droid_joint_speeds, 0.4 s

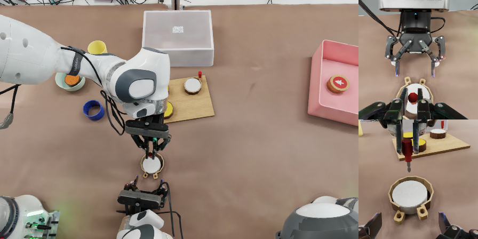R joints 109 51 -17 -93 -46 116 138, 126 95 22, 81 -10 -57, -13 -99 0, 84. L joints -18 31 -38 -115 -10 113 136, 196 88 108, -64 8 -76, 12 99 1, 14. Camera 19 -15 867, 37 1 -93, 0 -100 0

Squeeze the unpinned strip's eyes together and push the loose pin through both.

[0.00, 0.01, -0.01, 0.01, 0.01, 0.00, 0.00, 0.14, 0.00, 0.00, 0.00, 0.00, 0.00, 0.00, 0.00, 1.00]
